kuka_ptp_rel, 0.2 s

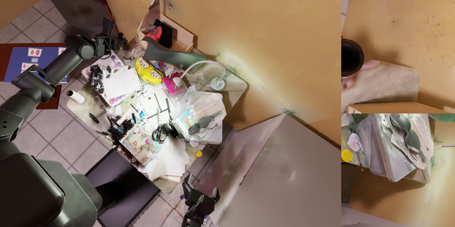R joints 21 -12 -26 -152 0 69 42, 366 -312 165, 79 26 -55, 31 -95 0, 107. L joints -33 46 -16 -66 55 40 14, 613 533 65, 73 23 -65, 29 -96 0, 40. Camera 323 -159 892, 19 19 -96, 70 -71 0

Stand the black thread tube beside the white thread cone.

L: PTP_REL {A1 0.36, A2 0.90, A3 0.95, A4 -2.26, A5 1.30, A6 1.77, A7 1.28}
L: GRIP(0.0)
